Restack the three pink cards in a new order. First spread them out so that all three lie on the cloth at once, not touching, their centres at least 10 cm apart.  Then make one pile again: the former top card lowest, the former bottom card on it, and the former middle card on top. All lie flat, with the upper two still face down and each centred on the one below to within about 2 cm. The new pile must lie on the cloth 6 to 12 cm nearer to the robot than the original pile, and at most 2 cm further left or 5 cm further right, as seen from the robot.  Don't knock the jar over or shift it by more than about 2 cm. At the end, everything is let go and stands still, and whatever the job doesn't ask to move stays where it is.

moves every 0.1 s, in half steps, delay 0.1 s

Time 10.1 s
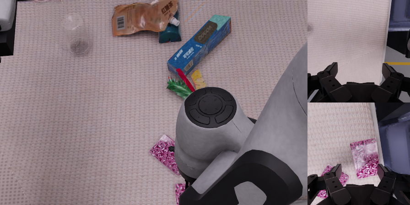C561 R521699314502600498482498402069e561541277 L440629329500600502511502401085e456547209

R454508586502568500500
R463524569502560500500e499530594
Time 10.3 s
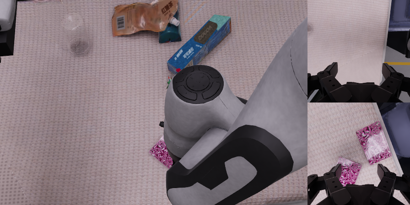C561 R516698322501600498460499408069e561542281 L440629329500600502511502401085e456547209

R469526555502546500500e487528573
R481524528502524498500
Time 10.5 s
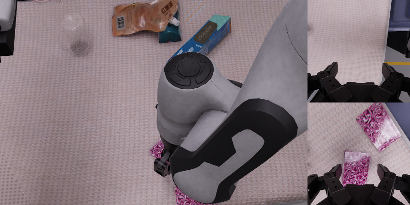C561 R512701331500600499439499421069e561546291 L440629329500600502511502401085e456547209

R493520511500510500500
R497516506
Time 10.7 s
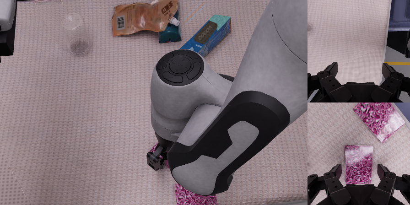C561 R511703331500600499436500423069e560547294 L440629329500600502511502401085e456547209

R498514504
R498508502
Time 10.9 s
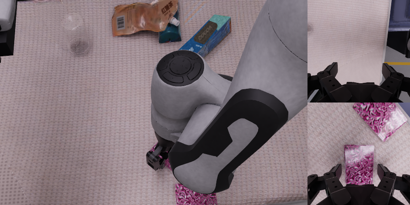C561 R511705332500600499435499424069e559548296 L440629329500600502511502401085e456547209

hold
hold
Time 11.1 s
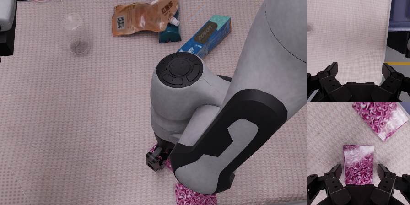C561 R511705332500600499435499424069e559548297 L440629329500600502511502401085e456547209

hold
hold
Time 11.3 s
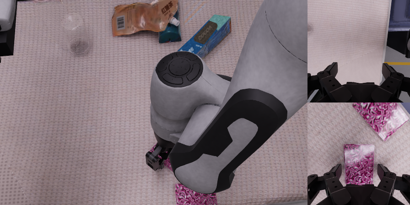C561 R511705332500600499435499424069e559549297 L440629329500600502511502401085e456547209

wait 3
R500500500500502500478
R502500500500502500478
